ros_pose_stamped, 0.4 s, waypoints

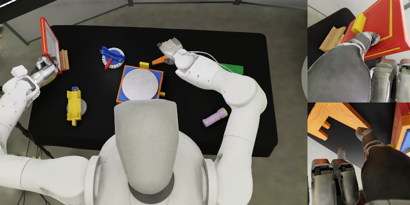R 606 -45 88, 32 9 -94, -88 -34 -33, 41, tips -46 -71 200, -43 -122 201, -22 -79 98, -2 -81 91, 17 -86 81. L 525 472 203, 97 23 -10, 23 -97 0, 3, tips -37 91 189, -38 100 189, -24 80 97, -4 80 92, 15 86 82. Camera -12 -11 1218, 31 1 -95, 3 -100 0
right_pose: {position: {x: 0.6056, y: -0.0450, z: 0.0878}, orientation: {x: -0.811, y: 0.560, z: -0.107, w: 0.132}}
right_gripper: {position: 0.0415}
right_thumb: {thumb_x: -0.0459, thumb_y: -0.0708, thumb_z: 0.2003}
right_index: {index_x: -0.0429, index_y: -0.1217, index_z: 0.2006}
right_middle: {middle_x: -0.0223, middle_y: -0.0794, middle_z: 0.0975}
right_ring: {ring_x: -0.0022, ring_y: -0.0807, ring_z: 0.0907}
right_little: {little_x: 0.0168, little_y: -0.0864, little_z: 0.0815}
left_pose: {position: {x: 0.5251, y: 0.4723, z: 0.2030}, orientation: {x: -0.736, y: -0.087, z: -0.667, w: 0.079}}
left_gripper: {position: 0.0028}
left_thumb: {thumb_x: -0.0371, thumb_y: 0.0906, thumb_z: 0.1888}
left_index: {index_x: -0.0381, index_y: 0.1003, index_z: 0.1888}
left_middle: {middle_x: -0.0242, middle_y: 0.0798, middle_z: 0.0973}
left_ring: {ring_x: -0.0043, ring_y: 0.0801, ring_z: 0.0923}
left_little: {little_x: 0.0149, little_y: 0.0860, little_z: 0.0820}

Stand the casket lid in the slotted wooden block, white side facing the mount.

right_pose: {position: {x: 0.6041, y: -0.0449, z: 0.0821}, orientation: {x: -0.811, y: 0.560, z: -0.108, w: 0.132}}
right_gripper: {position: 0.0444}
right_thumb: {thumb_x: -0.0455, thumb_y: -0.0716, thumb_z: 0.2001}
right_index: {index_x: -0.0429, index_y: -0.1216, index_z: 0.2006}
left_pose: {position: {x: 0.5261, y: 0.4728, z: 0.1967}, orientation: {x: -0.731, y: -0.093, z: -0.673, w: 0.067}}
left_gripper: {position: 0.0000}
left_thumb: {thumb_x: -0.0372, thumb_y: 0.0904, thumb_z: 0.1890}
left_index: {index_x: -0.0382, index_y: 0.1005, index_z: 0.1889}
